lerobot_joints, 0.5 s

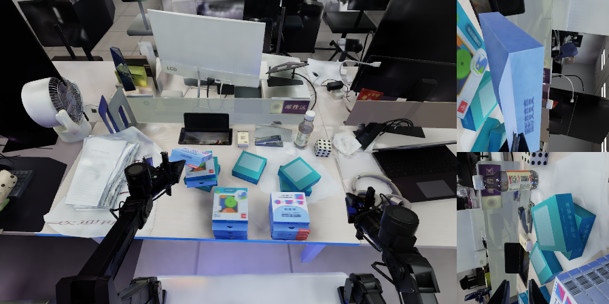R joints -1 24 35 -35 -6 88, 231 -289 228, 90 8 -42, -42 -3 -91, 14. L joints 3 68 39 12 32 -83, 378 222 222, 82 -50 -27, 26 -9 96, 2. Camera -99 62 858, 63 1 -77, -1 -100 -2
{"right_j1.pos": -0.7, "right_j2.pos": 23.5, "right_j3.pos": 35.2, "right_j4.pos": -34.8, "right_j5.pos": -5.9, "right_j6.pos": 87.9, "right_grip.pos": 16, "left_j1.pos": 2.6, "left_j2.pos": 67.7, "left_j3.pos": 38.9, "left_j4.pos": 12.1, "left_j5.pos": 31.9, "left_j6.pos": -82.8, "left_grip.pos": 2}

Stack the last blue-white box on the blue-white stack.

{"right_j1.pos": -0.7, "right_j2.pos": 23.5, "right_j3.pos": 35.2, "right_j4.pos": -34.8, "right_j5.pos": -5.9, "right_j6.pos": 87.9, "right_grip.pos": 17, "left_j1.pos": -9.2, "left_j2.pos": 63.1, "left_j3.pos": 36.4, "left_j4.pos": 12.0, "left_j5.pos": 18.5, "left_j6.pos": -87.1, "left_grip.pos": 0}
